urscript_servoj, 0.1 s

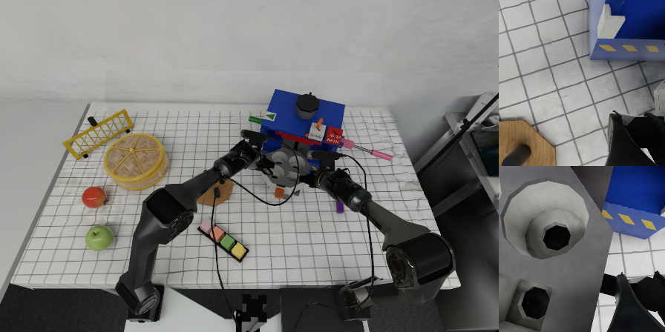R joints 19 86 -51 -26 29 41, 360 -227 131, 56 -4 -83, -4 -100 1, 21. L joints -41 120 -102 15 48 -32, 424 -20 127, 46 -16 -87, -30 -95 2, 20. Camera -104 22 910, 55 -2 -84, 0 -100 2
servoj([0.3348, 1.4997, -0.8828, -0.4530, 0.5124, 0.7092]) # right
rq_move(200) # right
servoj([-0.7222, 2.0886, -1.7748, 0.2623, 0.8424, -0.5500]) # left
rq_move(204) # left

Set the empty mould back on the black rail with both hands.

servoj([0.2283, 1.5437, -0.9149, -0.3771, 0.4286, 0.5603]) # right
rq_move(255) # right
servoj([-0.7222, 2.2107, -2.0012, 0.2600, 0.9293, -0.5210]) # left
rq_move(255) # left
